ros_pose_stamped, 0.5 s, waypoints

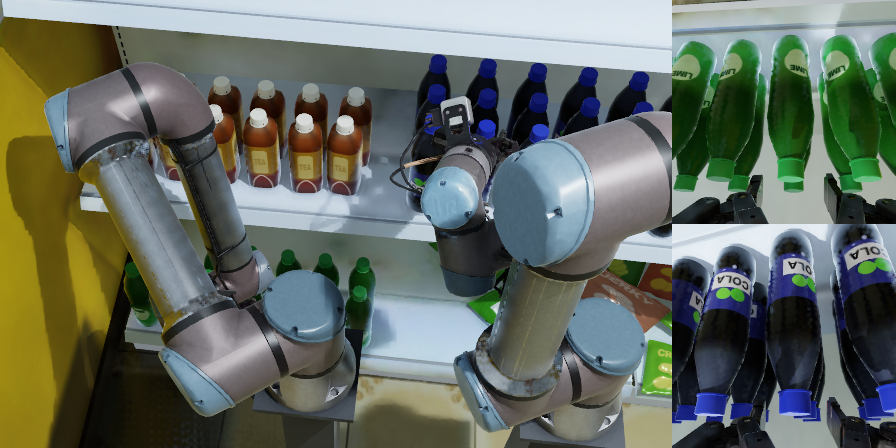R 376 -43 726, 85 -22 -47, 25 97 0, 54. L 285 408 252, 84 -7 -55, 7 100 -1, 54. Camera -579 100 1792, 57 6 -82, 11 -99 0
right_pose: {position: {x: 0.3759, y: -0.0426, z: 0.7265}, orientation: {x: 0.109, y: 0.850, z: -0.064, w: 0.511}}
right_gripper: {position: 0.0541}
left_pose: {position: {x: 0.2848, y: 0.4076, z: 0.2524}, orientation: {x: 0.031, y: 0.879, z: -0.021, w: 0.476}}
left_gripper: {position: 0.0538}

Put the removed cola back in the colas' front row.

right_pose: {position: {x: 0.3220, y: -0.0294, z: 0.7607}, orientation: {x: 0.108, y: 0.851, z: -0.065, w: 0.509}}
right_gripper: {position: 0.0536}
left_pose: {position: {x: 0.2849, y: 0.4078, z: 0.2526}, orientation: {x: 0.031, y: 0.879, z: -0.020, w: 0.476}}
left_gripper: {position: 0.0544}
